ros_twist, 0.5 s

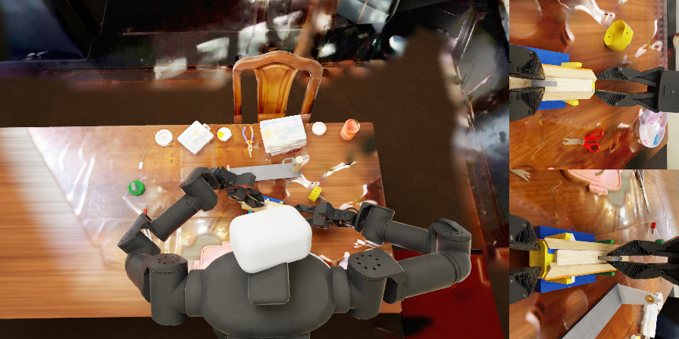R 275 -128 65, 23 79 -57, 96 -28 0, 19. L 313 -6 101, -26 -66 -70, -96 27 10, 7. Camera 28 25 1325, 33 0 -94, -2 -100 0

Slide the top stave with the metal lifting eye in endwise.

right_twist: {linear: {x: 0.000, y: 0.000, z: 0.000}, angular: {x: 0.00, y: 0.00, z: 0.00}}
right_gripper: {position: 0.020}
left_twist: {linear: {x: -0.003, y: -0.009, z: -0.002}, angular: {x: 0.00, y: 0.00, z: 0.00}}
left_gripper: {position: 0.000}
